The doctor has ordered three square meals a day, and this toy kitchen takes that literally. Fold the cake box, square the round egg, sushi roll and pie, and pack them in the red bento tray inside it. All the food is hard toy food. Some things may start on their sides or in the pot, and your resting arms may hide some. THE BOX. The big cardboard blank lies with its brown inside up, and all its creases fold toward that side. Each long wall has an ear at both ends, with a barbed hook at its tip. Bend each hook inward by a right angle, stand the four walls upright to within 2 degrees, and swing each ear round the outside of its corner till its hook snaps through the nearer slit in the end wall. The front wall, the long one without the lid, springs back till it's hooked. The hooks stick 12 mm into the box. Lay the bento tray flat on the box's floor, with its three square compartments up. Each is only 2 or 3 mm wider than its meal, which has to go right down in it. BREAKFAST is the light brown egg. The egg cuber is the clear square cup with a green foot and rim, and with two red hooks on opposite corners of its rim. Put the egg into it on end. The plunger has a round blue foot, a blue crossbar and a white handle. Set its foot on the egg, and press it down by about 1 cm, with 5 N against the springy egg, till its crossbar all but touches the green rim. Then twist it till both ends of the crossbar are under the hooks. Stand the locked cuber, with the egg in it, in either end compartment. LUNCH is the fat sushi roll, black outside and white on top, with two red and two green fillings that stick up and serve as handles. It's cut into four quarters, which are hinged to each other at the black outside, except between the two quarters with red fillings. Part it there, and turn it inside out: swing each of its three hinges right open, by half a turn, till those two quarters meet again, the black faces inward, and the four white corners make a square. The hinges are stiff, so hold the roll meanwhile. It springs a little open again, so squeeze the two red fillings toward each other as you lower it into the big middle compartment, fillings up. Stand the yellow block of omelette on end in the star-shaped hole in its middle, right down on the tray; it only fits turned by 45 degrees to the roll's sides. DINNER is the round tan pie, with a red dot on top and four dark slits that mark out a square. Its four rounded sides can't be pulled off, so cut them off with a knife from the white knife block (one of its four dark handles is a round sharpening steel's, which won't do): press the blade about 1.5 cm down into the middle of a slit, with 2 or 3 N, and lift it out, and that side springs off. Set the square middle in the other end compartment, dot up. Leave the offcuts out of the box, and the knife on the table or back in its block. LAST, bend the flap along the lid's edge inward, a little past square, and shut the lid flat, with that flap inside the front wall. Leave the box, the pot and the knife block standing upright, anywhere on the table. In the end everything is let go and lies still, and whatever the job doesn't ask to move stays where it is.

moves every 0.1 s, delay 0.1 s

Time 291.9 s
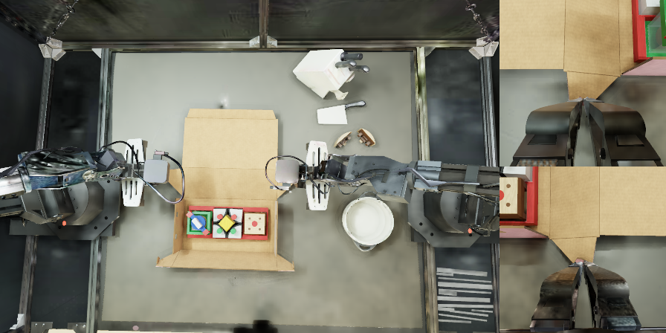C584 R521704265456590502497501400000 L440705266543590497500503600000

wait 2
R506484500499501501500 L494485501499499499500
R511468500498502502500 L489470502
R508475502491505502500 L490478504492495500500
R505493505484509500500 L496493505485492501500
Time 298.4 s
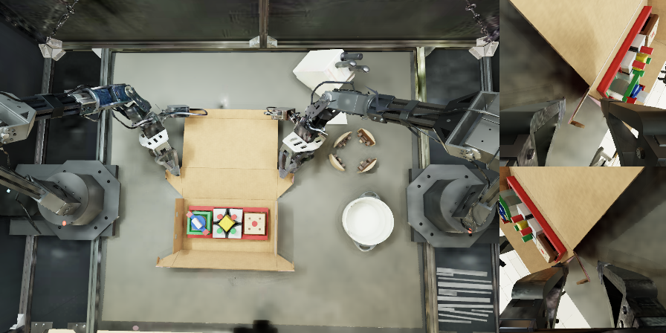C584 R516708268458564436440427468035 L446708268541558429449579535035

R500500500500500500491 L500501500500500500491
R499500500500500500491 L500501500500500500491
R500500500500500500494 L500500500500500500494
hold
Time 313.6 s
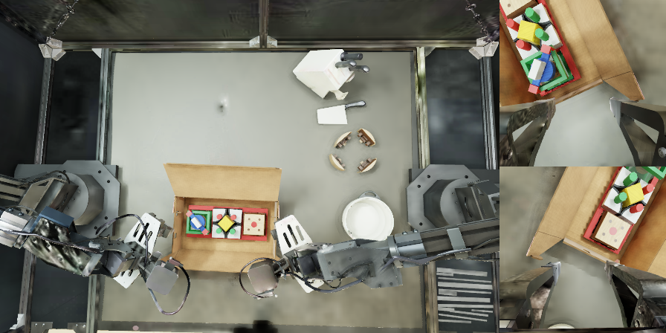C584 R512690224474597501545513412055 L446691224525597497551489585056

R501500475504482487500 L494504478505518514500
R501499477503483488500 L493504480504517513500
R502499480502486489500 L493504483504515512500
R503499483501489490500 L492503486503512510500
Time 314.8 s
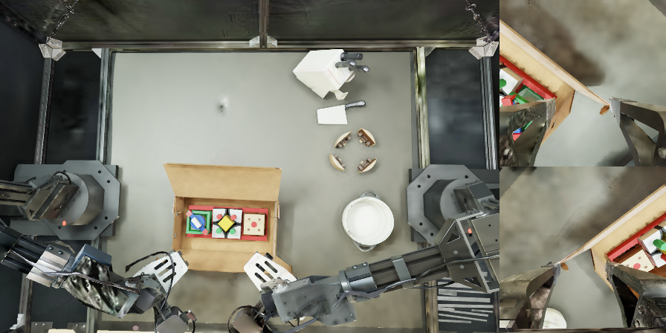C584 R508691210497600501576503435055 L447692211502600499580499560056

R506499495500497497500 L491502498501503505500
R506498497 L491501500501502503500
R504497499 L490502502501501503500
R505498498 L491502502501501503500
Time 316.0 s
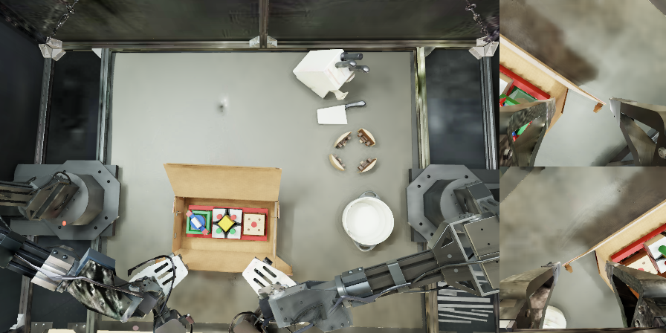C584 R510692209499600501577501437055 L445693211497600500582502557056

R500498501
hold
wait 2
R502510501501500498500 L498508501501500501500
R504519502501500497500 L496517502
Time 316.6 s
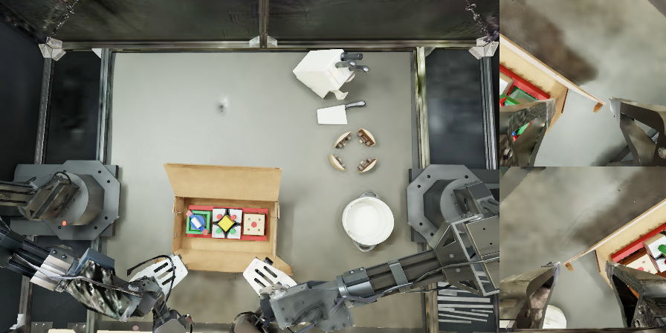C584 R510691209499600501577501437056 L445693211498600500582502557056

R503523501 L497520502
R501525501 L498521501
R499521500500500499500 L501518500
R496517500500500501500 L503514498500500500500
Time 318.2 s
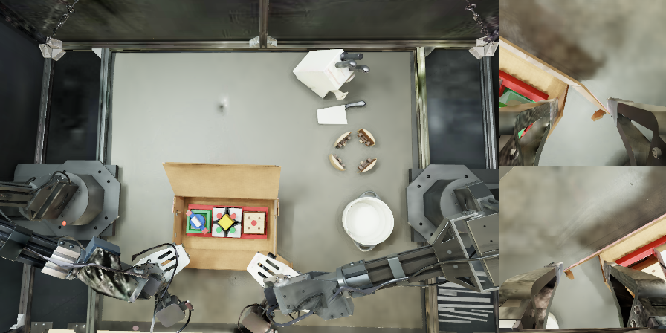C584 R512698211500600499583500444047 L443701217496600500586503551048

R497506524502498499495 L502501513500503499494
R496507525502499500500 L502501512501502500500
R497508523 L502501510501501500500
R496507523502495500500 L503500508500507499500
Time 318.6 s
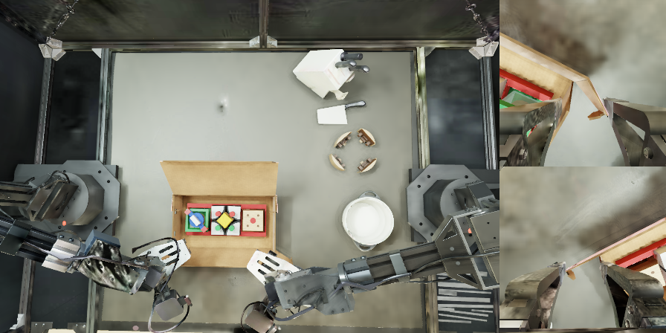C584 R512698213499600499585500448042 L444701220497600501588503547042

R494507524502489500500 L505499508500512499500
R494507523502490499500 L505498507500511499500
R494508524502489499483 L505498508500513499484
R494509524502486499483 L505498507500516499484
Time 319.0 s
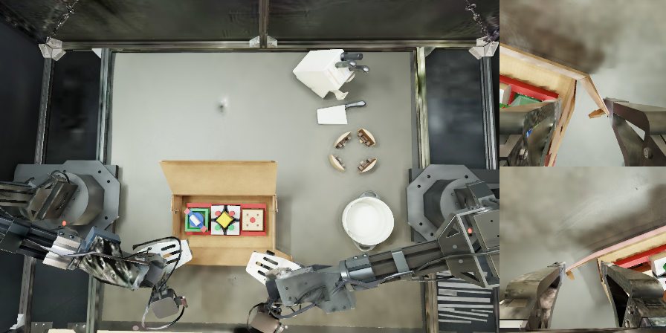C584 R512697214499600498593501463037 L445701221497600501595502532036

R494509524502492499489 L504499506500511499490
R494510522 L504499504500504499500
R494510521503502499500 L503499503
R495510521503503499500 L503499503
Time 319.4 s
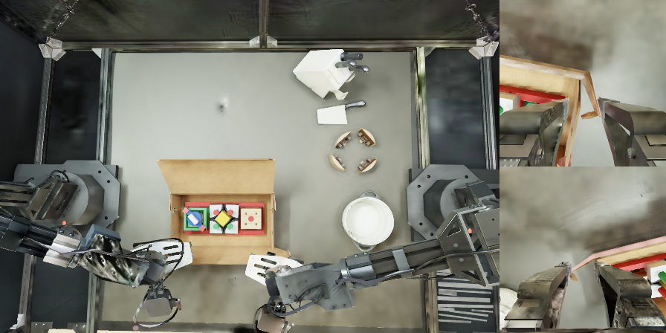C584 R512697214499600498596501473028 L445701222498600501598502522027

R495510521502503499500 L503499503
R495511521503503499500 L502499503
R495511521503503499500 L502499503
R495511521502503499500 L502499502
R496510518502503498500
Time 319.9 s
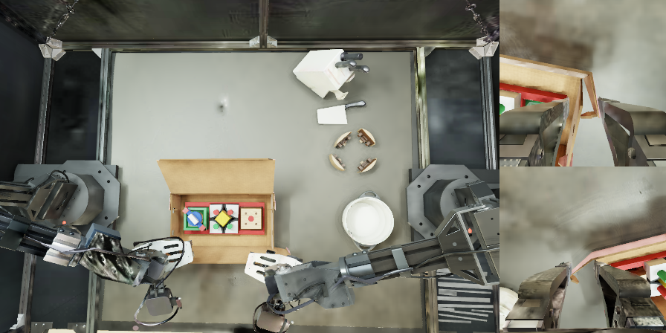C584 R510698218498600500596501471026 L446701223498600501597502523027

R499505507
R501502499
R500499496
R500499496
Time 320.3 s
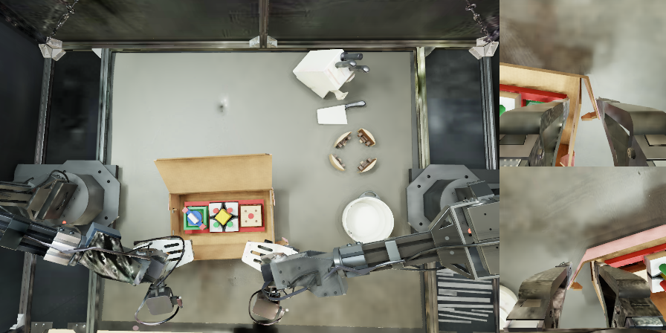C584 R510700221499600501595501470026 L446701223498600501597501523027

R500499497
R500499497
R500499497
R500499497
R500499497
R500499497
hold
R497492497499500502500 L500500500500500500509
R495485497 L500500500500500500509
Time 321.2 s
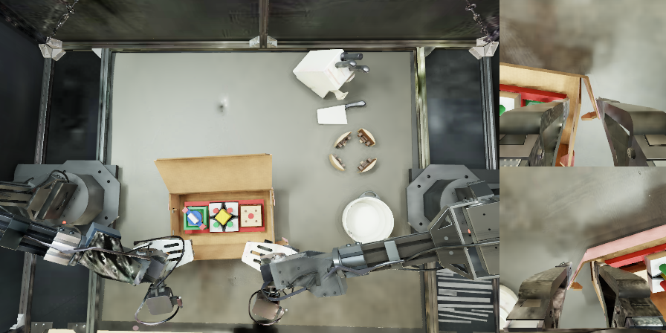C584 R510699221500600501595500470026 L446701223498600501597502523029

R496482498 L500500500500500500506
R497480499
R496482499501506502500
R495484498503513502500
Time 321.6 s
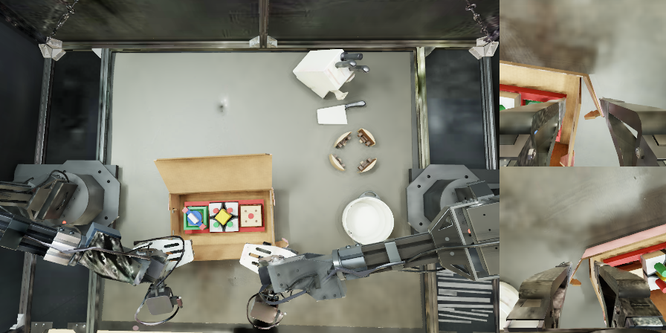C584 R509696220500600501595500467026 L446701223498600501597502523035

R495488499505518502500
R495492498506520502500
R495498499507520502500
R494499499507520503500
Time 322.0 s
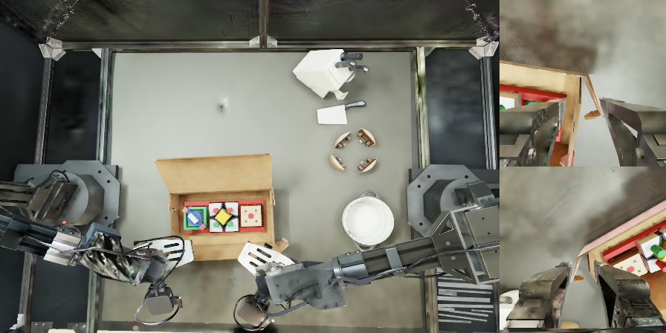C584 R508693219500600507583504444026 L446701223498600501597502523035

R494499499506520503500
R494499499506521503500
R494498500506521504500
R494499500507520504500
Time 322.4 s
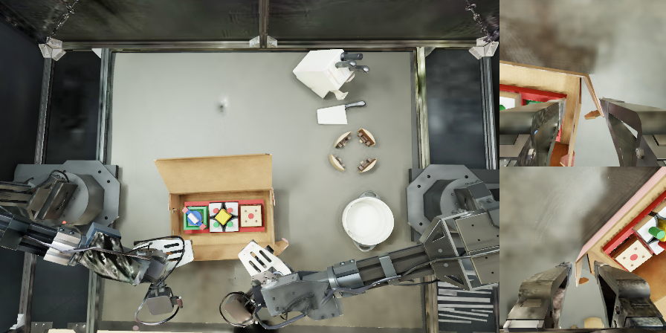C584 R506693218500599514564511424026 L446701223498600501597502523035

R494498500506520505500
R494498499506520505500
R494498499506520505500
R494498499507520506500
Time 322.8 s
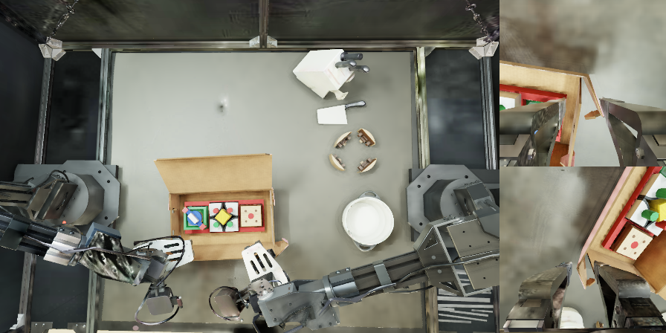C584 R505693217499598520541519411026 L446701223498600501597502523035

R493498500507520506500
R493497500506520507500
R494498500506520507500
R494498500507520507500
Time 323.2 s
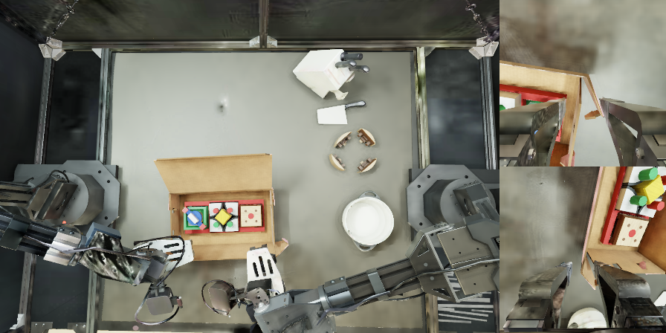C584 R503693217499596527514527405026 L446701223498600501597502523035

R496503502505512505500
R498506504503504502500
R499507506
R502509508
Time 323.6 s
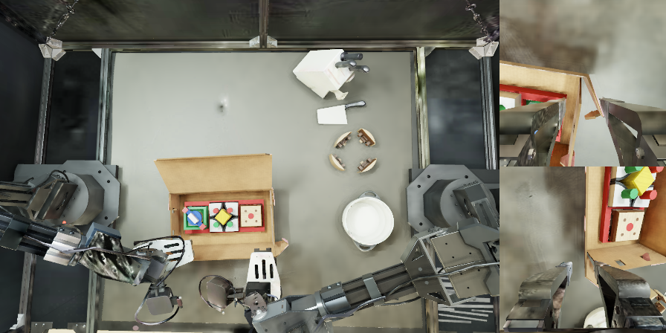C584 R503694216499595530504530405026 L446701223498600501597502523035

R501506508
R500505508
R499505509
R499507510
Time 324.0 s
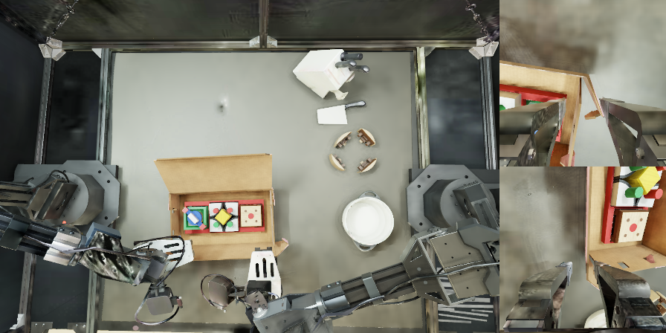C584 R503696216499595530504530405026 L446701223498600501597502523035

R499508511
R499506510
R499504510
R500502508
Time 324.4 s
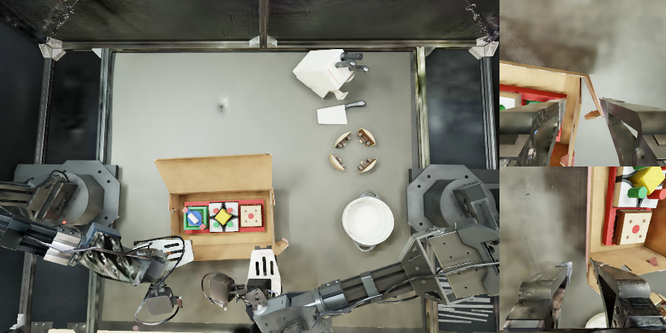C584 R503698217499595530504530405026 L446701223498600501597502523035

R499500507
R499500507
R499500506
R500500504
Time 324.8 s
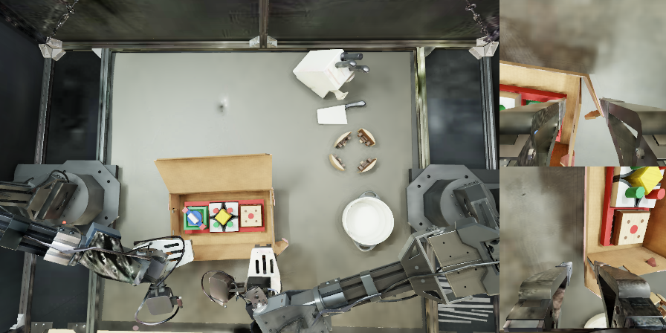C584 R503699218499595531504531405026 L446701223498600501597502523035

R500500502
hold
hold
hold
R500499500500500501474
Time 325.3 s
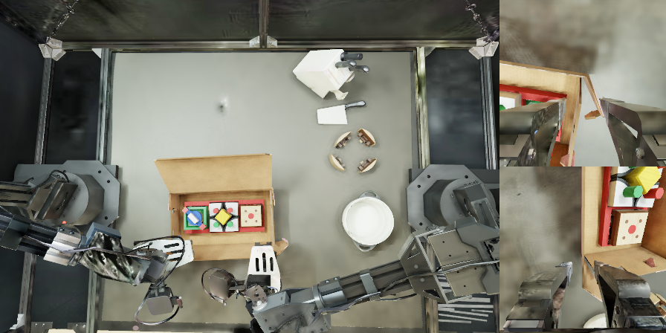C584 R503699219499595531504531405026 L446701223498600501597502523035

R500498500500500501474
R500498499500500500487
R500497500
R500498501
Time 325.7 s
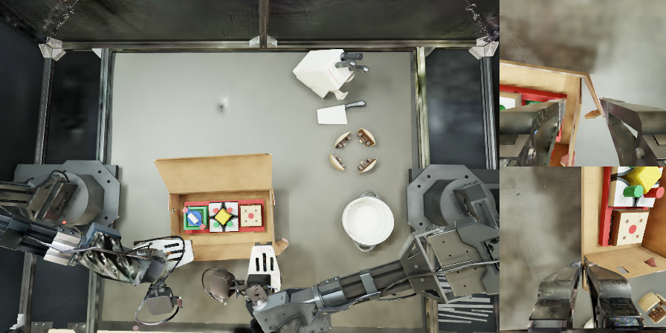C584 R503699219499595532503532405003 L446701223498600501597501523035

R500498499
R498494501495500501498
R497490503491500502498 L499500500500499500500
R498491507486500502498 L499500502500497500500
R498494508484499502498 L498500504500495500500
R498497507485500501498 L498501505500495500500
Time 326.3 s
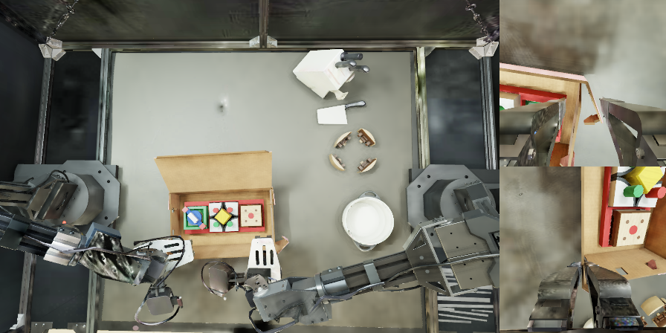C584 R503698221499598519504519402003 L446701223499600501597501524035

R498499507487500500498 L497501506500495501500
R498499506489500500498 L495502506500495501500
R500501505490500500498 L495502505500496501500
R500502504491500500498 L494503504501497501500
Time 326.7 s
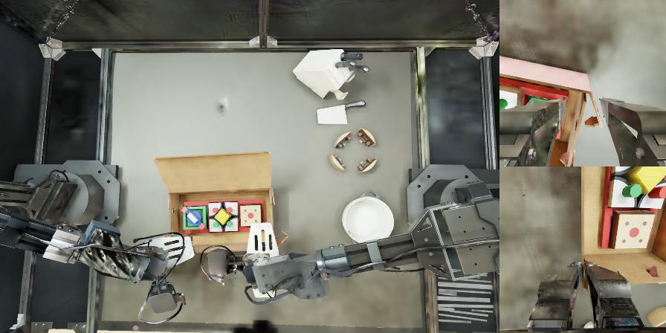C584 R503698223500600505504505400003 L446700224499600500596501529035

R500503504492500499498 L495503503
R501502502495500499498 L494504503
R500501501497500500498 L495504503
L496503502
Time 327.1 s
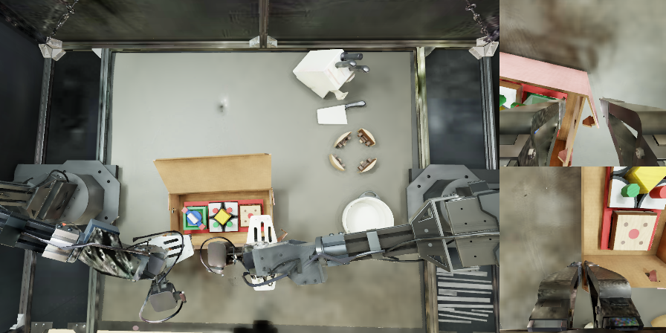C584 R503699224500600499504499400003 L446701225499600501595501530035

L498501502
hold
hold
hold
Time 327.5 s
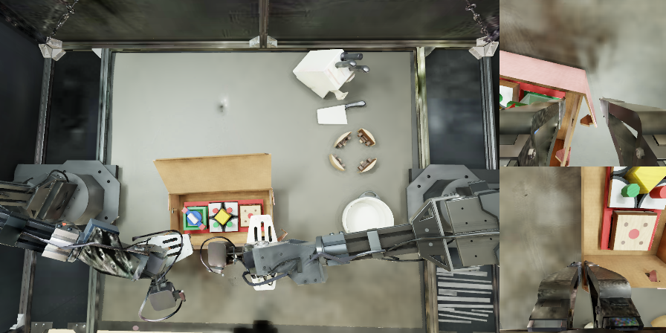C584 R503699224500600499504499400003 L445701225499600501595501530035

hold
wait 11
L500500499500501500493
L500500499500502500493
L502500500500506500489
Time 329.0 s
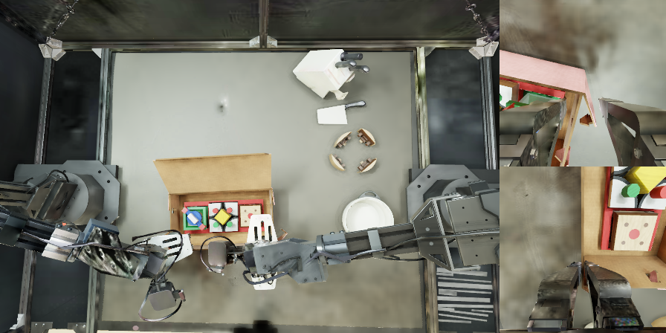C584 R503699224500600498504498400003 L445701225498600501595501530029

L504500500500510500492
L504500500500512500489
L504500502500511500493
L504501502500509500490
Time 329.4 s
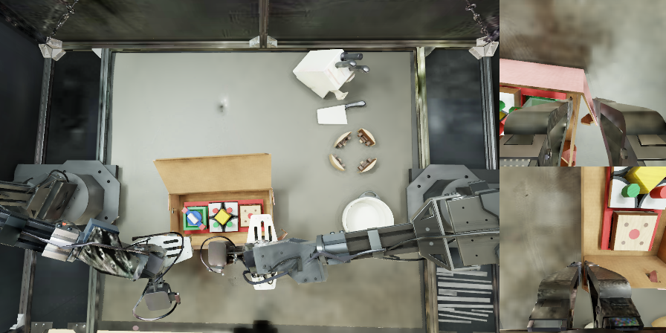C584 R503699224500600498504498400003 L445701225498600501599501517017

L505500503500507500493
L505500502500504500493
L504500501
L503500501
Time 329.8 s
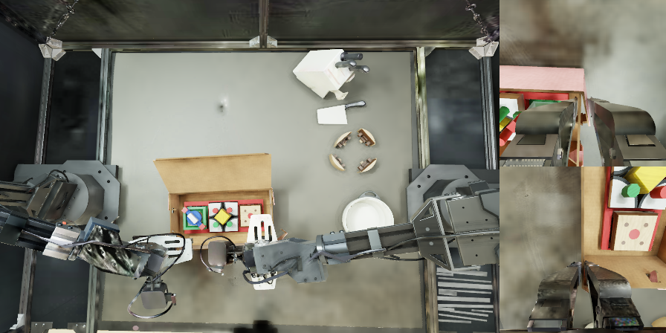C584 R503699224500600498504498400003 L446701226499600501599501511008

L503500500
L503500500
L503500500
L502500501500500500493
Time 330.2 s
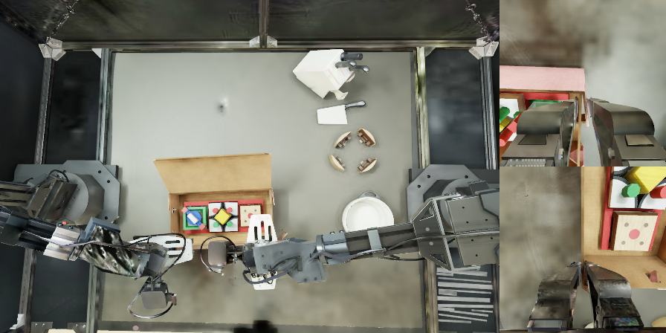C584 R503699224500600498504498400003 L446701226498600501599502511008

L502500501500500500493
hold
hold
hold
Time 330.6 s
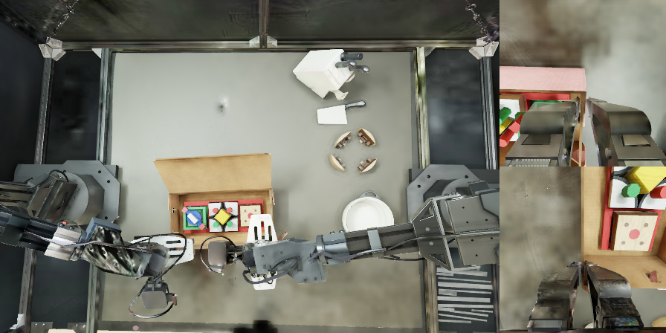C584 R503699225500600498504498400003 L446701226498600501599502510005

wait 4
R500500500500500500514
R500500500500500500509
R500500500500500500506
L500500498
L500500498
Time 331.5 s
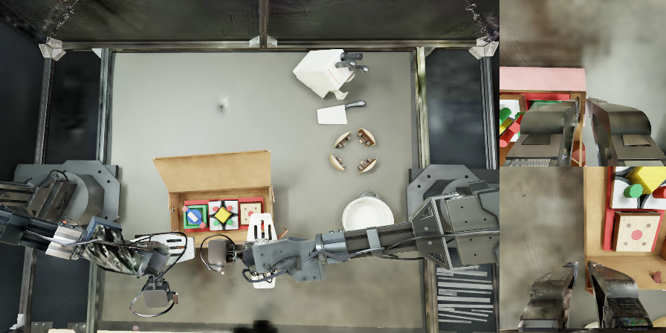C584 R503699225500600498504498400012 L446701227498600501599502511005

L500500498
hold
L500500498
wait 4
R499482499500500502500
R498466499499500503500
R503458499499499507500
R509459501498498511500
